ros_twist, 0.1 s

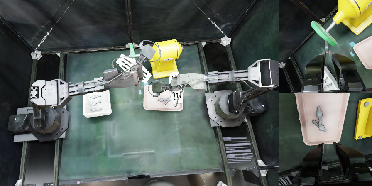R 89 -196 102, 11 -2 -99, 99 -2 11, 23. L 191 5 260, 65 0 -76, -48 -77 -42, 8. Camera -221 -6 1044, 32 -1 -95, -7 -100 -1

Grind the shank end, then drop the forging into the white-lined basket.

right_twist: {linear: {x: -0.010, y: -0.016, z: -0.022}, angular: {x: -0.06, y: 0.42, z: 0.03}}
right_gripper: {position: 0.024}
left_twist: {linear: {x: -0.004, y: -0.011, z: -0.005}, angular: {x: 0.00, y: -0.10, z: 0.14}}
left_gripper: {position: 0.000}
